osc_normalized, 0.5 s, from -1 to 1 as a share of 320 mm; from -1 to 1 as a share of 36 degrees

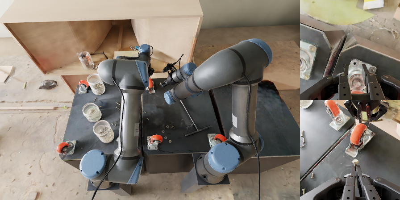R 570 -73 161, 32 46 -83, 67 -73 -15, 4. L 740 42 45, -1 0 -100, 37 -93 -1, 26. Camera -184 28 1089, 56 0 -83, -4 -100 -2

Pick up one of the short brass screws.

[0.081, -0.082, 0.107, 0.025, -0.263, 0.121, 1.00, 0.000, 0.000, 0.000, 0.000, 0.000, 0.000, 0.39]
